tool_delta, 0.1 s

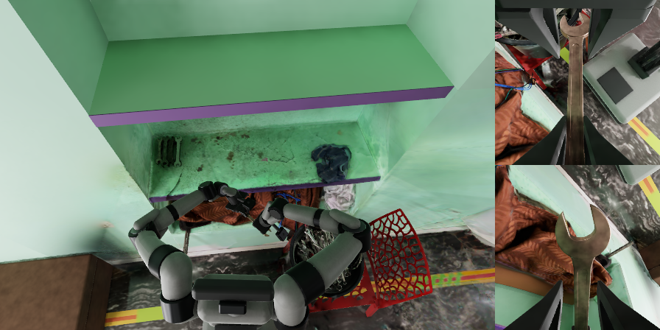R 61 1149 428, -21 97 16, -61 0 -79, 29. L -1 1140 474, 48 79 -37, -61 0 -79, 14. Camera 1121, 0 84 54, 100 0 0

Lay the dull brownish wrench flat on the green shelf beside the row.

R504500489500500500502 L499500496501500500486
